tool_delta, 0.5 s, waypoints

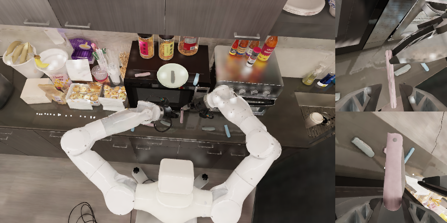R 115 979 575, -71 69 12, -66 -61 -44, 20. L 80 972 542, 65 67 36, 74 -46 -49, 19. Camera 1216, 2 87 50, 100 -2 0

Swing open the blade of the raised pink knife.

R498501497495490512480 L502500515500500500500
